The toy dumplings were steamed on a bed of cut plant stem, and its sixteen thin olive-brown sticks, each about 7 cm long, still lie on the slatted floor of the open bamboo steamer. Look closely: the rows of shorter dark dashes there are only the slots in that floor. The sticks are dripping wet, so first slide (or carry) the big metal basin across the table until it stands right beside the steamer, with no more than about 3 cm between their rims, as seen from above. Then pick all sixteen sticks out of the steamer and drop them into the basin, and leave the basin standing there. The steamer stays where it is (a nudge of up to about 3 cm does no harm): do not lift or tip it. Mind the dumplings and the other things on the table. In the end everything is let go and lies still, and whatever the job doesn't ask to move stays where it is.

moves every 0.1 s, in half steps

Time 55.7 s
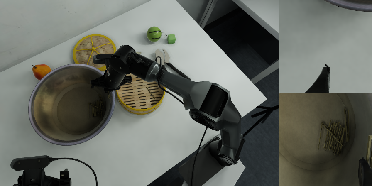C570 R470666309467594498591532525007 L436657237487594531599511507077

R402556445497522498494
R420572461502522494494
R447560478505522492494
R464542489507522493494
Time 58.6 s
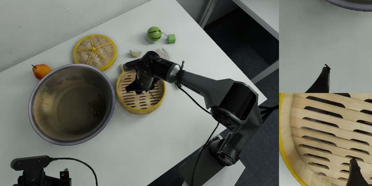C570 R508682316495600502591504540026 L436657237487594531599511507077

R565564525501470487500
R547548520502474489500
R525532513502482494500
R514524509500492496500
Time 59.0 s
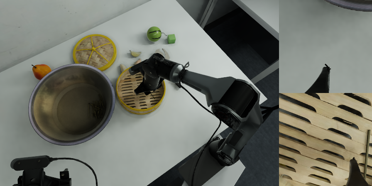C570 R515687319500600502586499552026 L436657237487594531599511507077

R507518504
R504516505
R504514505
R505514503
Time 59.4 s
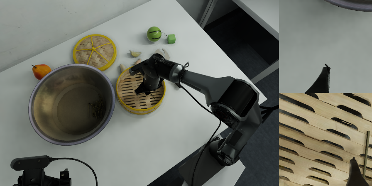C570 R516688319500600502585499552026 L436657237487594531599511507077

R503512502
R502508501
R501504503
hold
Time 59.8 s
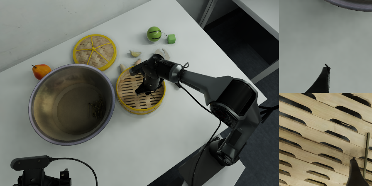C570 R516690319500600502585499552026 L436657237487594531599511507077

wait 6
R498506499
R498512499
R498512499
R499514497
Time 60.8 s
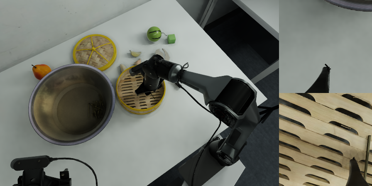C570 R516691320500600502585499552026 L436657237487594531599511507077

R499516497
R499516497
R499516497
R499516497
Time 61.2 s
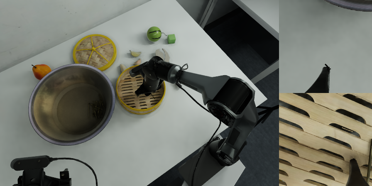C570 R516693320500600502585499552026 L436657237487594531599511507077

R499516497
R500500500
hold
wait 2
R500502500500500500474
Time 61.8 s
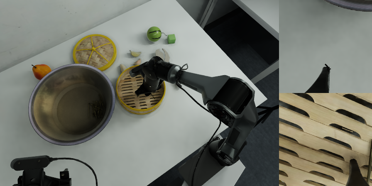C570 R516693320500600502585499552019 L436657237487594531599511507077

R500502500500500500474
R500502500500500500488
hold
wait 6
R470462491496508510498
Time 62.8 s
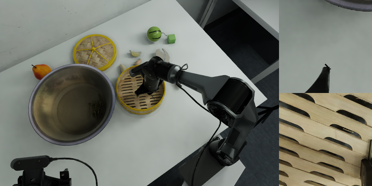C570 R516693320500600502585499552003 L436657237487594531599511507077

R438426482493518519498
R402392471489526529498
R383372461485530535498
R369372453484530537498
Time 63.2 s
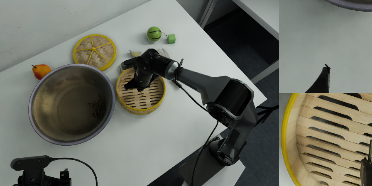C570 R501680318486599500590513541003 L436657237487594531599511507077

R362378448484530537498
R356404444483526534498
R354430443483524530498
R360476444482520522498
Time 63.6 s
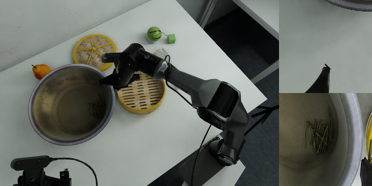C570 R477666313468595498591531526003 L436657237487594531599511507077

R367508449484518514498
R391542455485514505498
R411558460488512500498
R443550471493508496498
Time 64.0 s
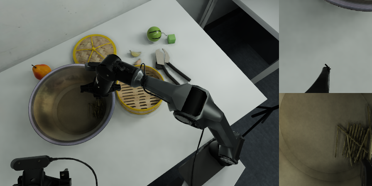C570 R460676307467594494593534516003 L436657237487594531599511507077

R462536478499506494498
R479510484
R490492489
R495484492
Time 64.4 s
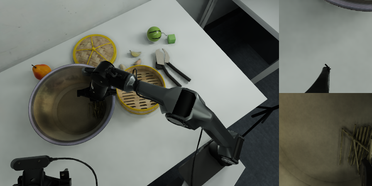C570 R457681306469595495594532514003 L436657237487594531599511507077

R495480492
R496482491
R498486492
R500490493
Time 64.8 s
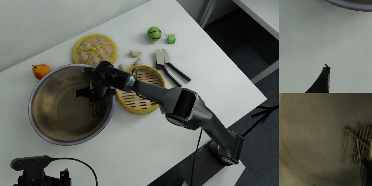C570 R456680305468595495593532515003 L436657237487594531599511507077

R500490496
R498492499
R498492499
R500494500
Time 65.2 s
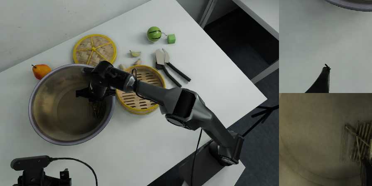C570 R456679305468595495594532515003 L436657237487594531599511507077

hold
hold
hold
R500504500
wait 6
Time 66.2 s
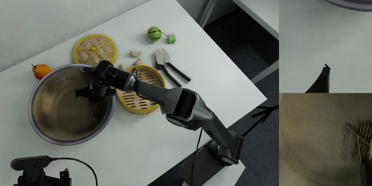C570 R456679305468595495593532515003 L436657237487594531599511507077

R515464510504498505524
R529424518508496510524
R559398530512496510540
R582388543516494508528
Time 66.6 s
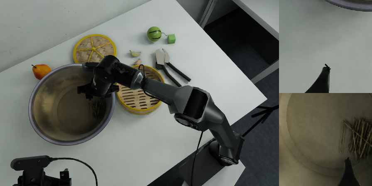C570 R461668306464593498592535517043 L436657237487594531599511507077

R617410551519496503515
R640430551523494498500
R655452554524496492500
R656462556525496487500
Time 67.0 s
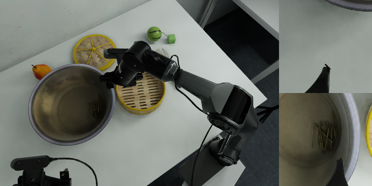C570 R485656313467594507592531523052 L436657237487594531599511507077

R659472556526496481500
R660478554527496477500
R665486550525496476500
R669490548523494474500
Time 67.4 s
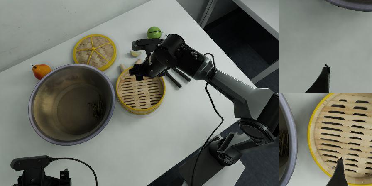C570 R511652322477595519595517527052 L436657237487594531599511507077

R651494541521494475500
R632494539518492476500
R596496528515492481500
R573498520512492484500
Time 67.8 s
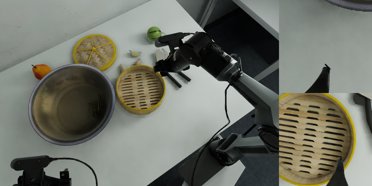C570 R531652327487595528595503531052 L436657237487594531599511507077

R542500512509494489500
R521500508506496494500
R509498508
R505498508
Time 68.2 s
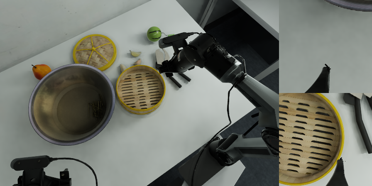C570 R534652328490595529594499533052 L436657237487594531599511507077

R505498508
R503498507
R503498507
R501498503
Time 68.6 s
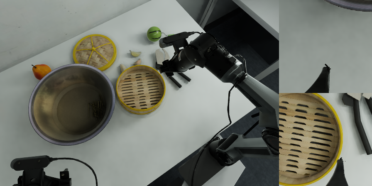C570 R535652329490595530594499534052 L436657237487594531599511507077

hold
hold
hold
hold
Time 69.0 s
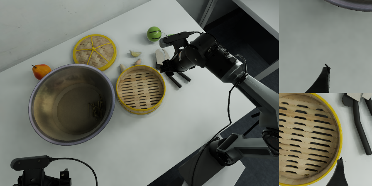C570 R535651329490595530594499534052 L436657237487594531599511507077

hold
hold
hold
hold
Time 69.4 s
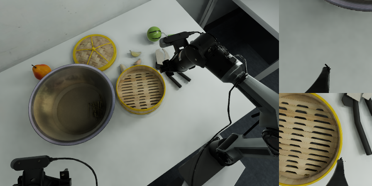C570 R535652329490595530594499534052 L436657237487594531599511507077

hold
hold
hold
hold
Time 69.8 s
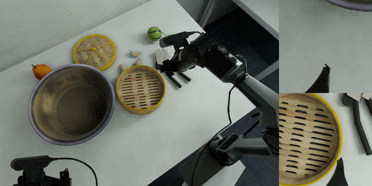C570 R535652329490595530594499534052 L436657237487594531599511507077

done
